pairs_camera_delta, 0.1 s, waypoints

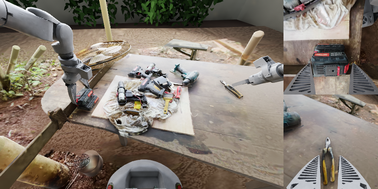R 644 -71 759, -2 17 99, 97 -23 6, 57. L -351 0 668, -11 70 71, -25 67 -70, 118. Base. Head 0 45. Camera 559, 0 -71 -71

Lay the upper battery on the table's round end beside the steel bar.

R: position x=+0 y=-1 z=+1 rotation rx=-0.4 ry=+0.1 rz=-0.2 grip=+1 | L: position x=+1 y=-2 z=+6 rotation rx=+1.3 ry=-0.1 rz=-0.4 grip=+1 | base forward=+0 left=+0 turn_left=-0.1 | head pan=+0.0 tilt=-0.2
